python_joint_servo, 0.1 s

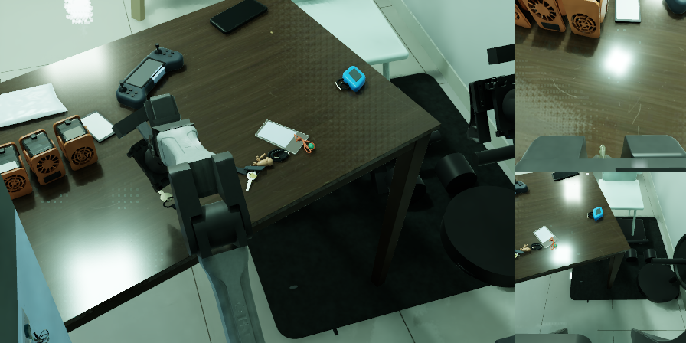R joints 1 72 72 -42 0 0, 336 -246 311, 74 1 -67, 1 -100 1, 73. L joints 4 137 109 -29 -16 -21, 552 326 88, 50 31 -81, 52 -86 -1, 6. Camera -320 350 1094, 64 -17 -75, -26 -97 0
right.servo_j([0.015, 1.262, 1.251, -0.725, 0.004, -0.005])
right.gripper.move(0.073)
left.servo_j([0.077, 2.398, 1.909, -0.503, -0.277, -0.375])
left.gripper.move(0.006)

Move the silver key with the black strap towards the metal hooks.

left.servo_j([0.146, 2.312, 1.818, -0.457, -0.225, -0.303])
left.gripper.move(0.000)
